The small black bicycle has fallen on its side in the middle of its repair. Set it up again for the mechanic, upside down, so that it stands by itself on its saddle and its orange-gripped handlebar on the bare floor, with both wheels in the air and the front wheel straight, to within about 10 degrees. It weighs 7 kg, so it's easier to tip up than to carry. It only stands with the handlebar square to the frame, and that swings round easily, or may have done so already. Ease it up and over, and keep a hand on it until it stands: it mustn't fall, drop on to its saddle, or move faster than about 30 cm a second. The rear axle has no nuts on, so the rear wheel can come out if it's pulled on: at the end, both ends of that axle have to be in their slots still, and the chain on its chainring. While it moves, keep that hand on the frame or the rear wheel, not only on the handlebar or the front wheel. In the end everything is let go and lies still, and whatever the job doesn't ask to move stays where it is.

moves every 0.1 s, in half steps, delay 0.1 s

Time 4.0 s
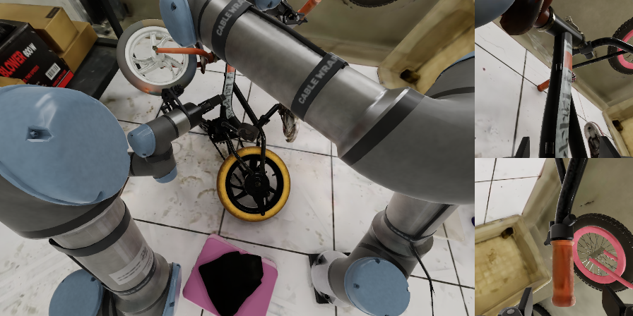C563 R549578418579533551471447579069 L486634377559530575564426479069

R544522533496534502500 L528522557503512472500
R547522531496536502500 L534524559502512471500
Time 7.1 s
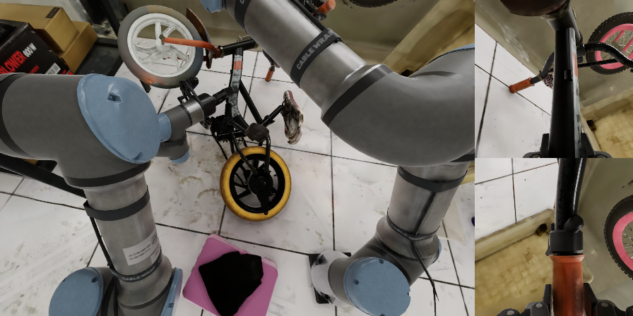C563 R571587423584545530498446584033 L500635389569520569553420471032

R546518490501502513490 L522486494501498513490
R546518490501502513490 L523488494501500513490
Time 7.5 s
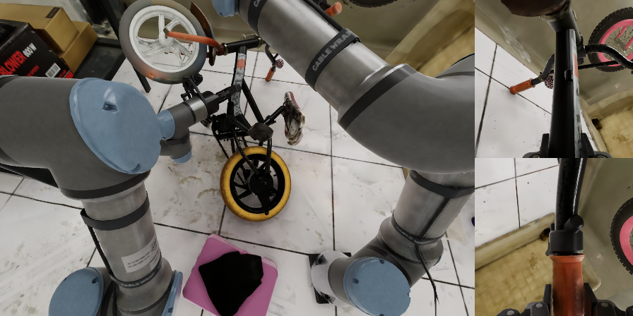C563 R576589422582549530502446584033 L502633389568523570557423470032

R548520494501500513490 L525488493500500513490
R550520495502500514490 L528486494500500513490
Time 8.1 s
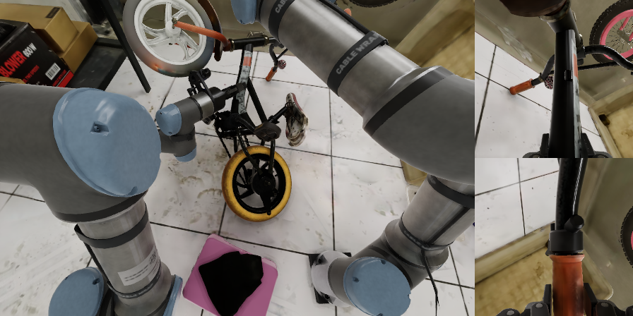C563 R585592421577556531506445583033 L507629389565529570564429470032

R566534494502500519490 L541482492498500519490
R568536495500502520490 L542482492498500521490
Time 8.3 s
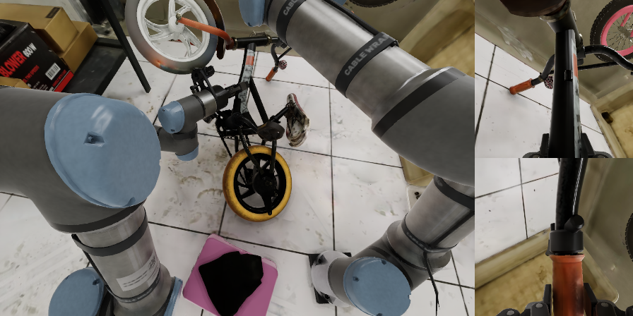C563 R588594420575559531509445583033 L509628389564531570566431470032

R570540494501502522490 L545482493498500521490
R570542494501502522490 L547482492499500522490
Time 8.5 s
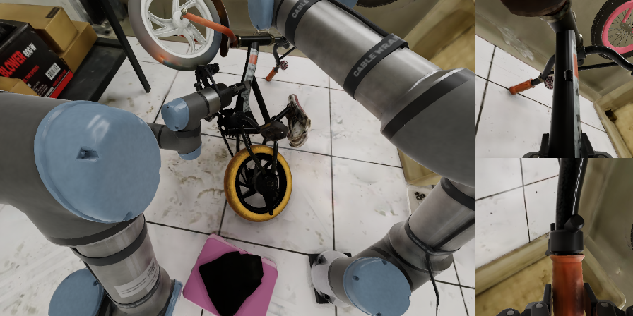C563 R592596420572562531511445583033 L512627389563533570569434470032

R568544495501500522490 L547484492499502522490
R568544495501500522490 L547484492497502523490
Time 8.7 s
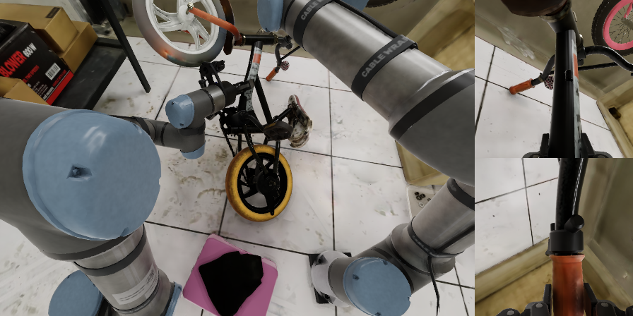C563 R597598420569565531514446583033 L514625388561536570572437470032

R566546496501500522490 L549484491497502523490
R566548496501500522490 L549486491497500523490
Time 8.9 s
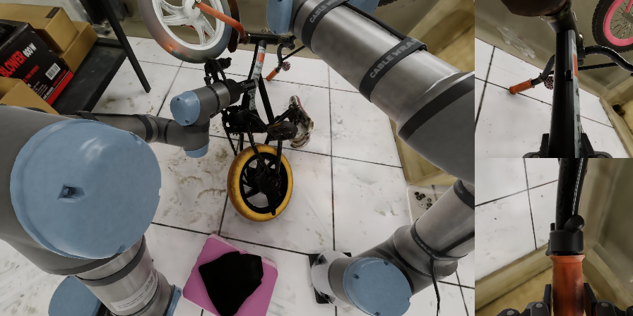C563 R601601419566568531517446583033 L517624388560539570575441470032

R565548497501500522490 L549486493497500523490
R563550498502500523490 L549488493497500521490
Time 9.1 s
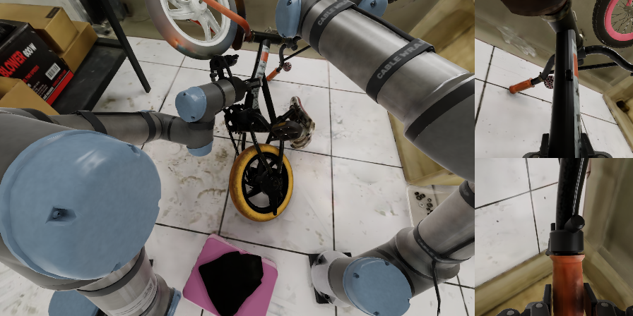C563 R605604419563571531519447583033 L520623388558542570577444470032

R560550497502500523490 L549488493497500521490
R558552498502500523490 L549490493497500521490
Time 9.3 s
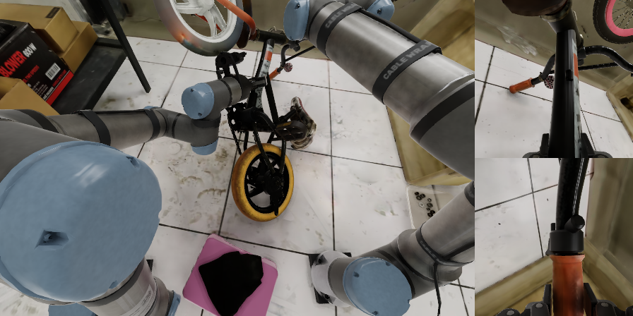C563 R608607419560574531522448582033 L523622388556544570580448470032

R556552498501500522490 L548490494497500523490
R556552497501500522490 L548492494497500523490
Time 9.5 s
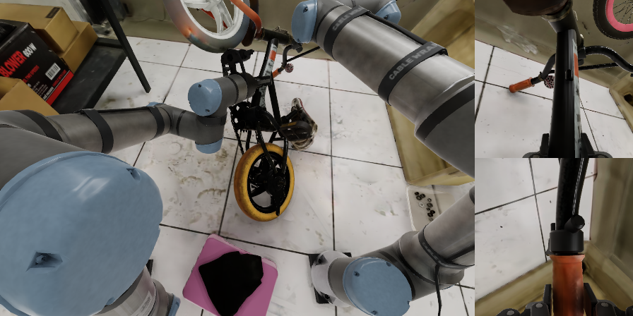C563 R612610419556577531524449582033 L526621388554547570582451470032

R554552497501500522490 L548492494497500523490
R552554498501500522490 L550492495499502522490
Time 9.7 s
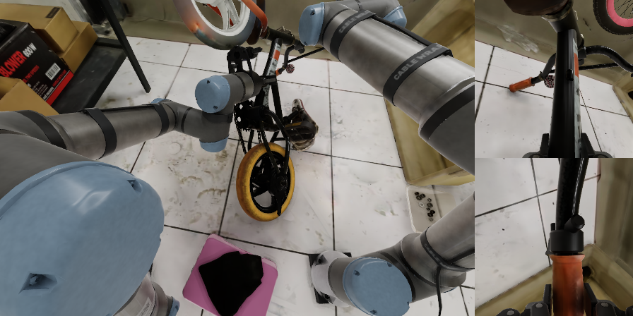C563 R615613418552579531527450582033 L529620388551550570584455470033

R550554499501500522490 L550494495499502522490
R550556499499500522490 L550494495499502522490
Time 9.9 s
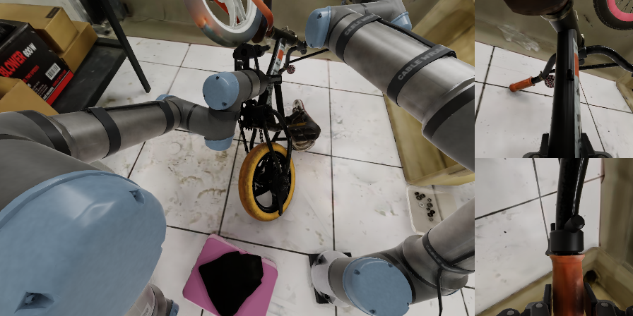C563 R618616418549581532529451582033 L532619387549552570586459470033

R548556500499500522490 L550494495499502522490
R547556501498500521490 L551496496497500523490
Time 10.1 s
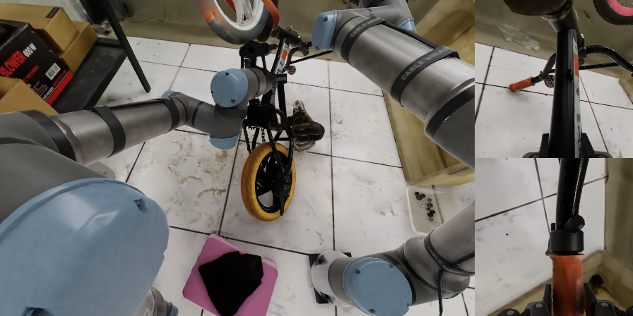C563 R621620418545584531532452582033 L535619387547554570588463470033

R547556501500500520490 L551496496497500523490
R545556502500500520490 L551498496497500523490
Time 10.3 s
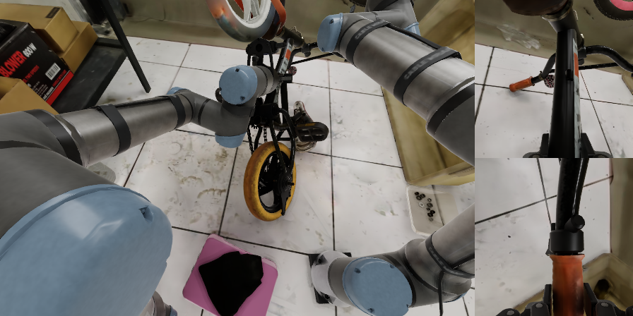C563 R624623418541586531534454582033 L538618387544557570590467470033

R543558502500500520490 L551498496497500523490
R541558503501500522490 L551498496499500522490
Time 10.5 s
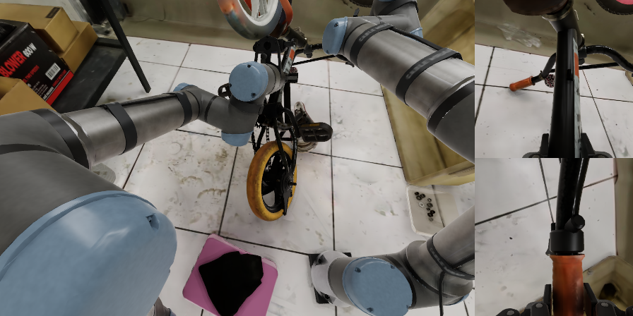C563 R627627418538587531536456582033 L541618387541559570591471471033

R538556502500500520490 L549500497498502521490
R535552504500500520490 L547500498498502521490
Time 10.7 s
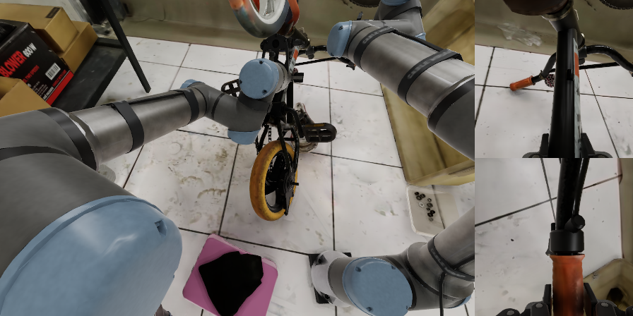C563 R629630418534589531538458582033 L544618387539561569592475471033

R530548504501500517490 L543502498498502519490
R528544503500500515490 L539502498499500516490
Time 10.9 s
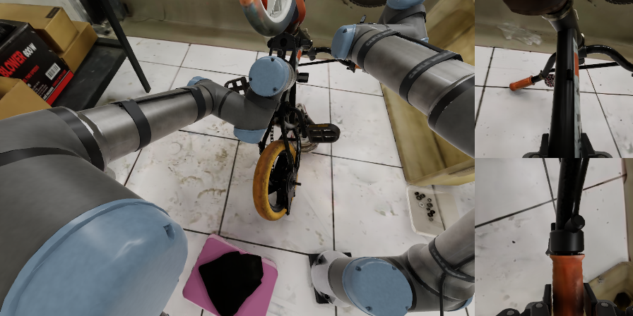C563 R631634418530590530539459582033 L547618387536562569593478471033

R523538503500500513490 L534502498498500514490
R519532502501500513490 L530502497499500512490
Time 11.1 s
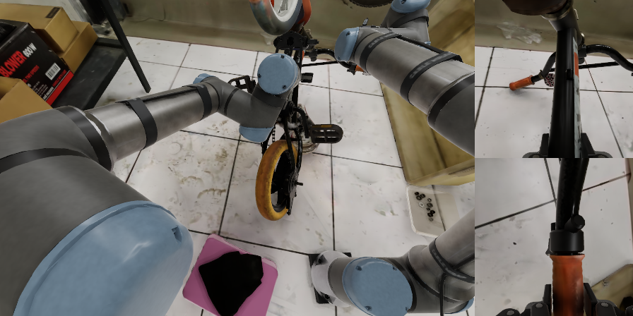C563 R633637418527591530541461582033 L549618387534564569594481471033

R517526503501500511490 L523502498499500512490
R512520503502500508490 L520502500500500509490
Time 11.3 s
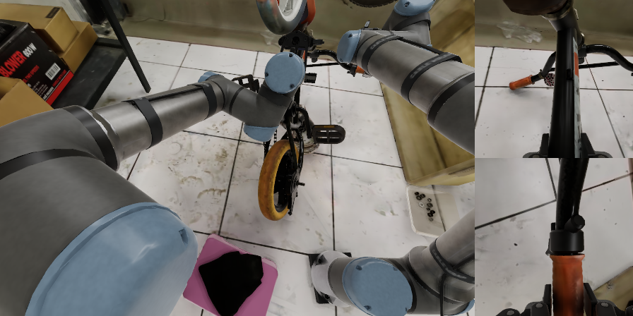C563 R634639418525592530542462582033 L550618387533565569594483471033

R511514504501500506490 L515502500499500507490
R506508504 L511502499
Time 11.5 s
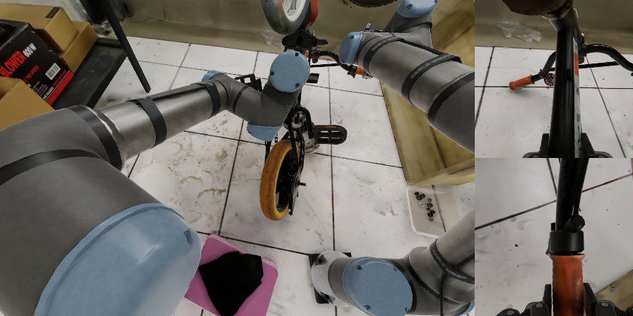C563 R635640418523593530543463582033 L552618387532565569594485471033

R503504503 L506502499
R502500504
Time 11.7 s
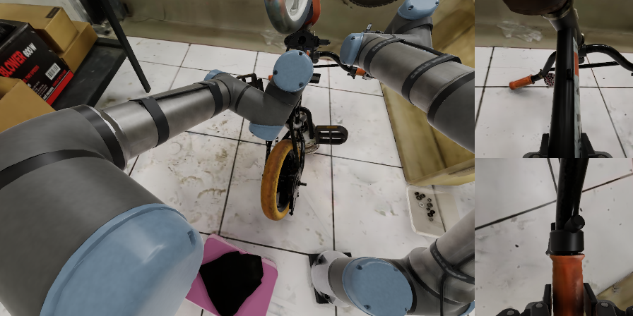C563 R635641418523593530543463582033 L552618387531566569595486471033

R502498504
R500496504
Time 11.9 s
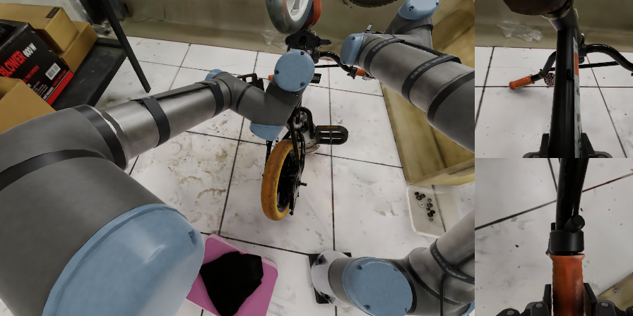C563 R636641418522593530543463582033 L552618387531566569595486471033

R500494504
R500494504
R499494503
R499496503
R499496503
R499496503
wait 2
R501500502 L502500499
R503502501 L504500498501502502490
R504508500502500504490 L508502498500502504490
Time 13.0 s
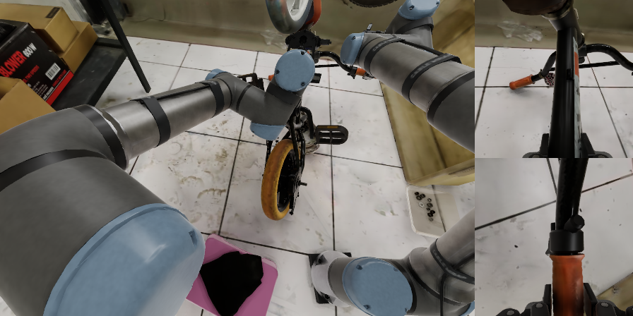C563 R636641418522593530543463582033 L552618388530566569595486471033

R506514499 L513502499
R510524498500500509490 L519502498500502509490
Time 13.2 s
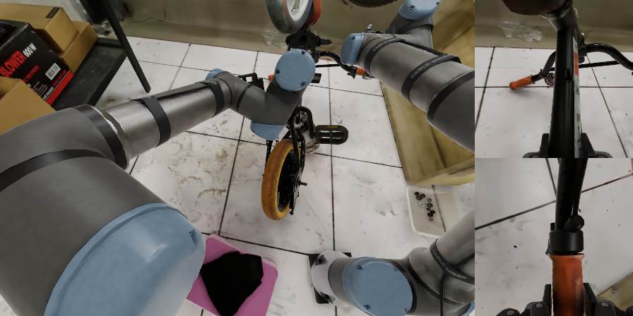C563 R636641419522593531543463582033 L553618388530566569595487471033

R514532496501500511490 L525502497500500509490
R518542496500500513490 L531504497500500513490
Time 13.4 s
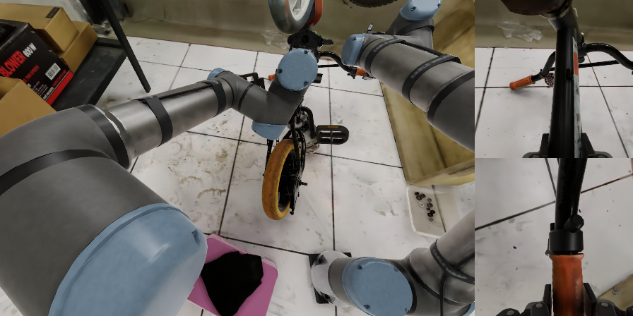C563 R636642419520593531544463582033 L554618388529567569595489471033

R520550495499500516490 L536504497500500513490
R523558496498502519490 L541504499499500516490
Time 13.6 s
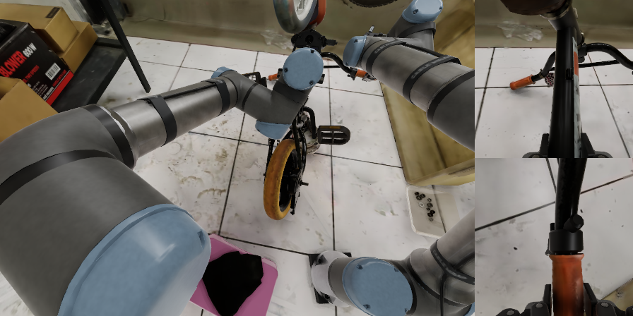C563 R638645419518593531545464582033 L555618388527567569595491471033

R523562496498502519490 L546504499498500519490
R523564498496502520490 L547504503498502519490
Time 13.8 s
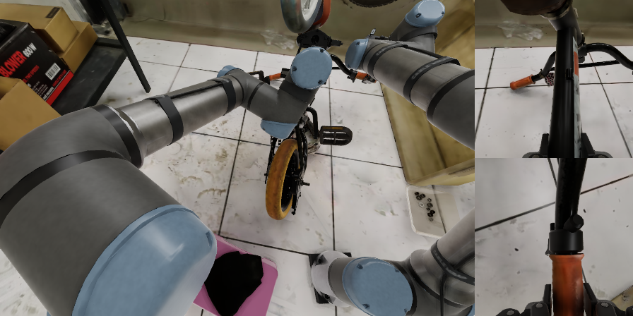C563 R639648419514594531546466582033 L558618388525569569596495471033

R523566498496500520490 L548504504496502520490
R522566499497500521490 L548504504496502520490
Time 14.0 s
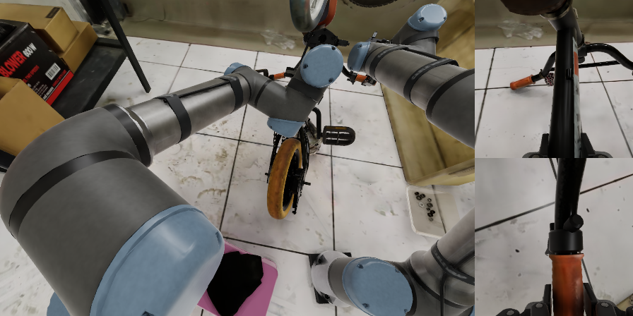C563 R640652419510595530548469582033 L561618388522570568596498471033

R522568499497500521490 L548506504496500520490
R519568498495500522490 L548506504497500521490
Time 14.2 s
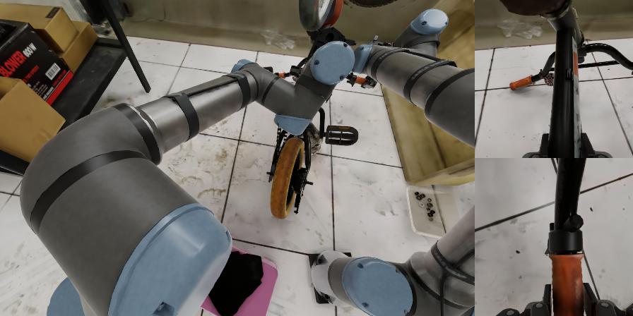C563 R642655419506595530549471582033 L563618389519571568596502471033

R517568499494500520490 L548508504497500521490
R517570499494500520490 L548508504497500521490
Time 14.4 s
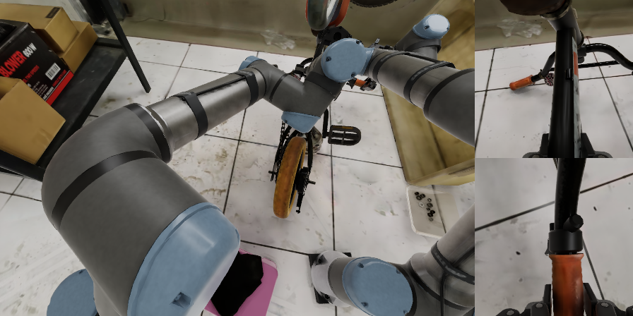C563 R643659419502596529550474582033 L566619389516572567595506471033

R514570498494500520490 L546510505496500520490
R514570498494500520490 L547510507494500520490
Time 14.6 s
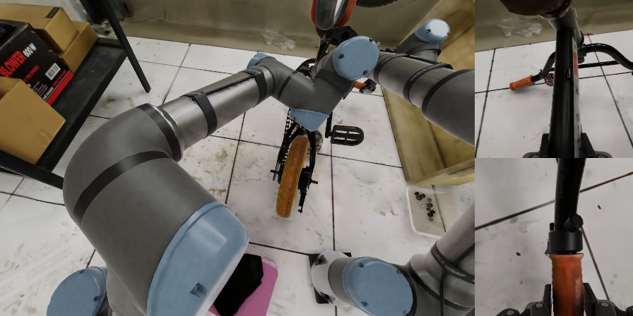C563 R644663419498596528551477583033 L569619389513573567595510471033

R512570497494500520490 L547512507494500520490
R512570497494500520490 L546512505494500520490
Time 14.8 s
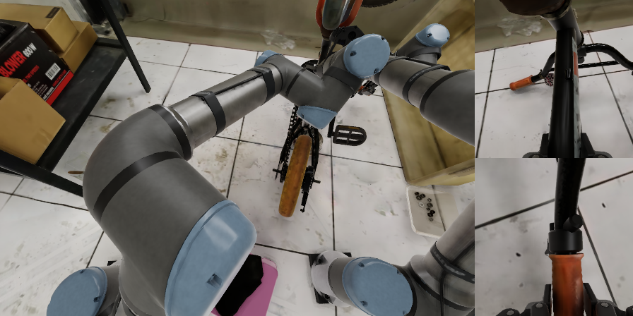C563 R645667420494596528552479583033 L572619390510575566595514471033

R509570496494500520490 L545514506496500520490
R507566497494500520490 L542514505496502520490
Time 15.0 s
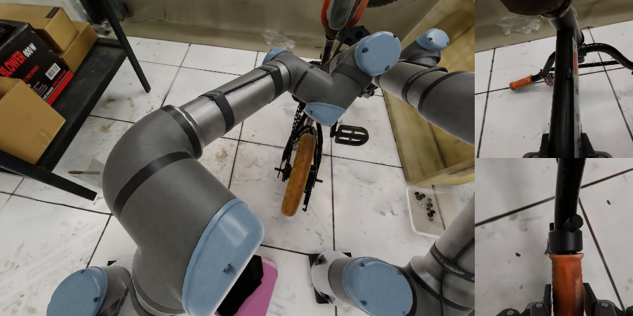C563 R646670420490596527553482583033 L575620391506576565594517471033

R505564496494500520490 L542514505498502519490
R505556496498500519490 L538512500498502519490
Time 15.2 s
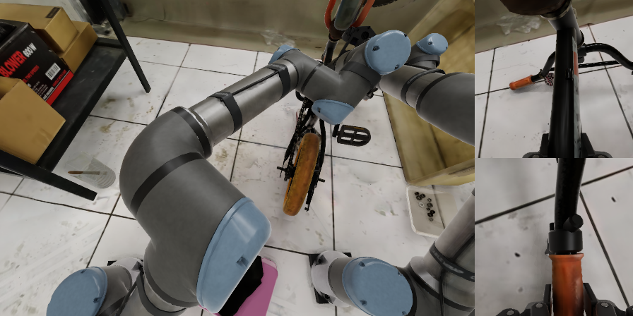C563 R646674420486596526553485583033 L577621391504576565593521470033

R502550495499500516490 L534510498499500516490
R502540495500500515490 L529508496500500515490
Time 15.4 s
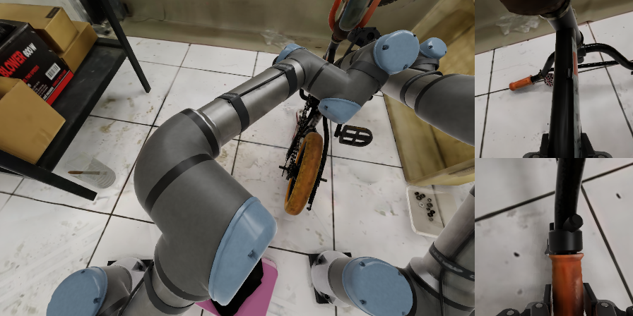C563 R646677420483595525554487583033 L580621391501577564592524470033

R500534496501500513490 L524508495501500513490
R498528496501500511490 L520506495502500510490
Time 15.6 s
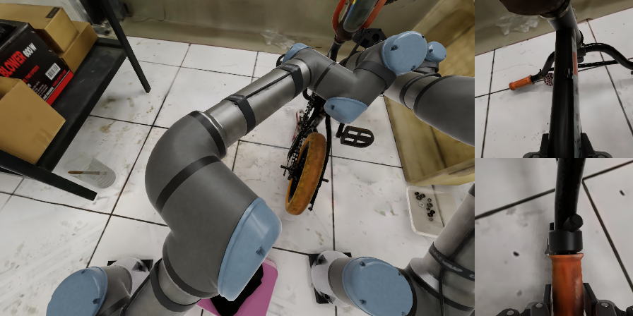C563 R647679420480595526554489583033 L582621391499577564592527470032

R498524496501500511490 L517506494502500508490
R498518496502500508490 L513504494503500507490
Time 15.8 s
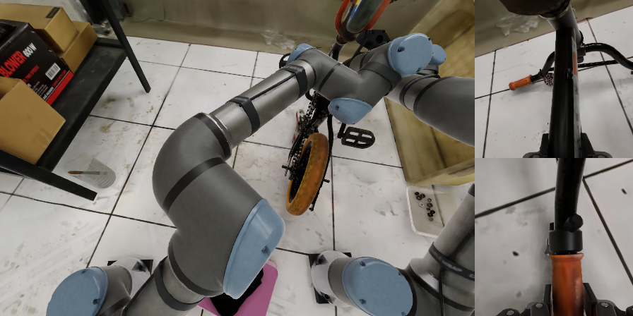C563 R647681420478594526555489583033 L583622390497576565591529470032

R498514496501500506490 L510504493
R498510496 L506504495
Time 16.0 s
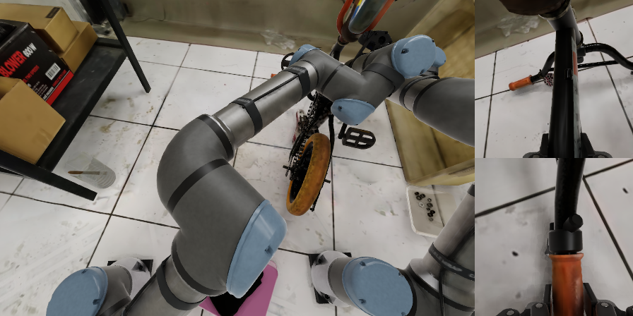C563 R647681420477594527555490583033 L584622390496576565591530470032

R498508496 L503504497
R498506495 L501504497
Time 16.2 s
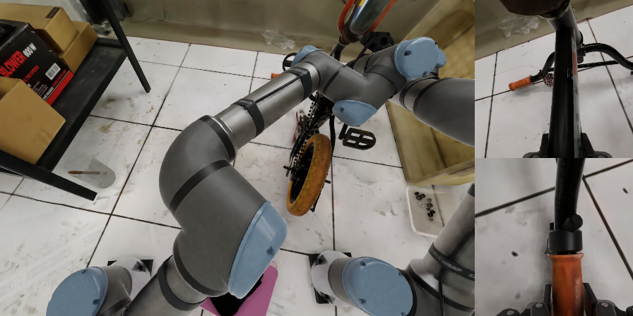C563 R647682420477593527555490583033 L584622390496575566590531470032

R498506495 L501504497
R499506494 L501504497
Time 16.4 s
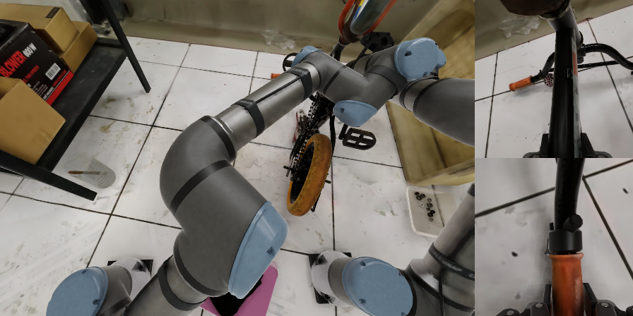C563 R647682420476593527555490583033 L584622390496575566590531470033

R498506495
R498504496
hold
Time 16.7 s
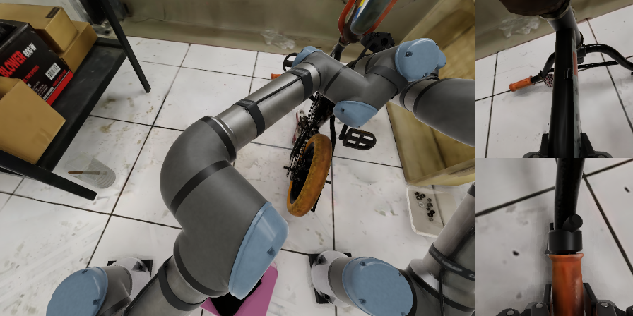C563 R647682419476593527555490583033 L584622390496575566590531470033

hold
hold
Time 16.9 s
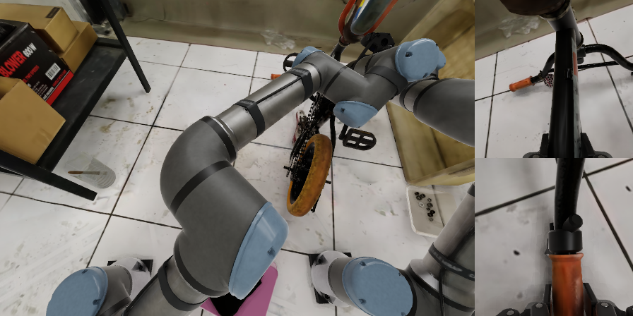C563 R647682419476593527555490583033 L584622390496575566590531470033

hold
R497500499
R497500497501502502490
R496502495
R493504494501504502490
R492504493
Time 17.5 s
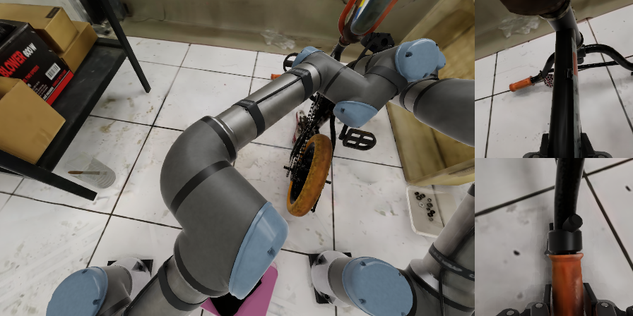C563 R647682419476593527556490583033 L584622390496575566590531470033

R492504493499504503490
R492504493
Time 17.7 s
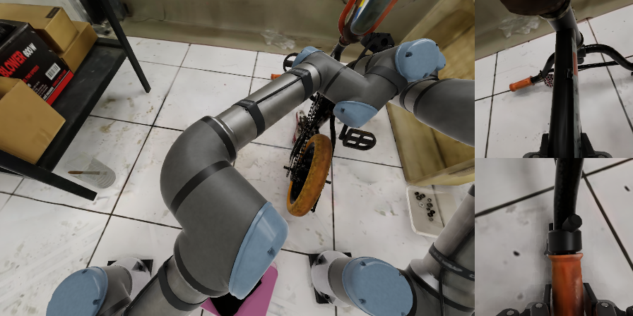C563 R646682419476593528556490582033 L584622390496575566590531470033

R492504493
R493504494
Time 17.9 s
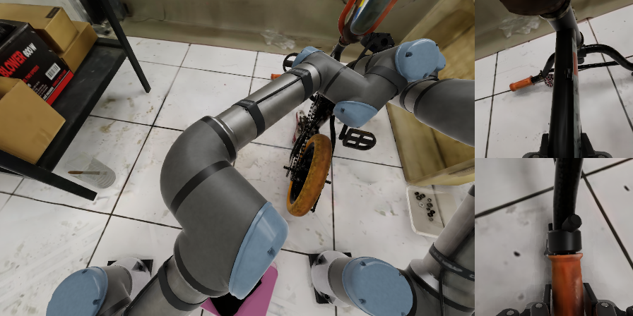C563 R646682419476593528557490582033 L584622390495575566590531470033

R493504494
R493504494
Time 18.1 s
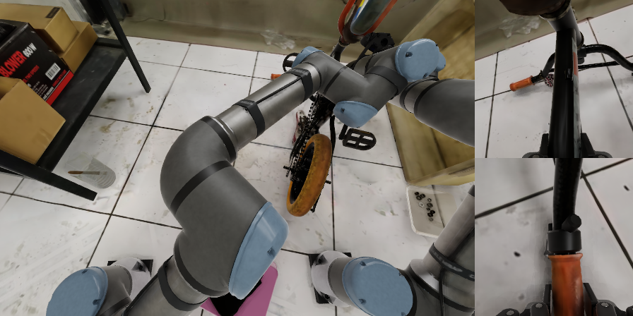C563 R646682419476593528557490581033 L584622390495575566590531471033

R493504494
R493504494
R493504494
R493504494
R493504494
R493504494
R493504494
R493504494
R497502497
R499500498500500500490
R499500498500500500540 L500500500500500500531
R499500498500500500540 L500500500500500500531
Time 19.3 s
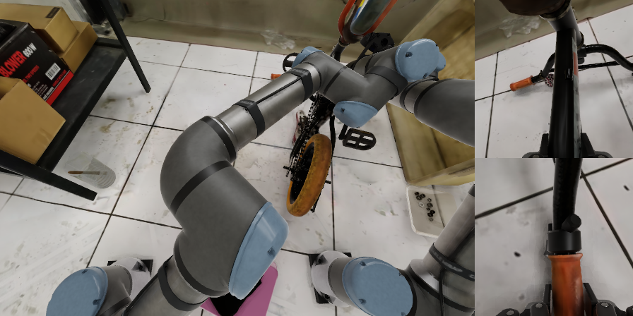C563 R646682419476593528557490581033 L584622390495575566590531471033

R499500498500500500540 L500500500500500500531
R497500499500500500540 L500500500500500500531
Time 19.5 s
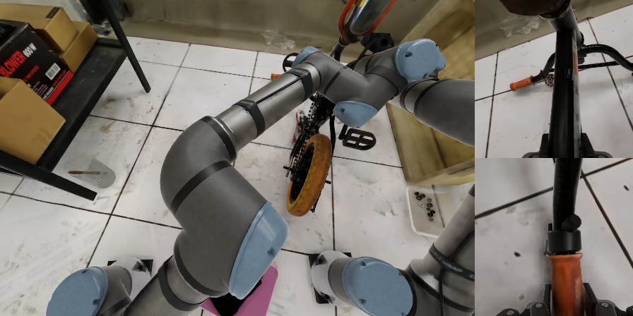C563 R646683418476593528557490581039 L584622390495575566590531471033

R501498502500500500538 L500500500500500500531
R501498502500500500524 L500500500500500500515
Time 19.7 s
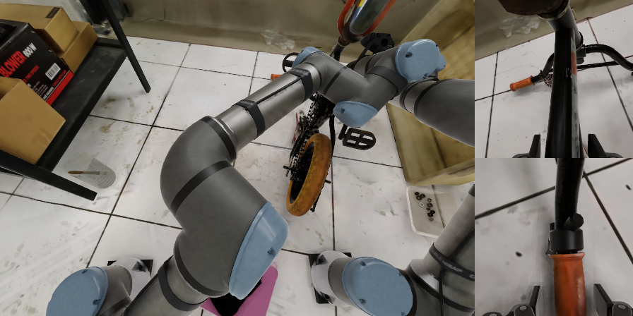C563 R646683418476593528557490581068 L584622390495575566590531470063

R501498502500500500509
R501498502500500500505
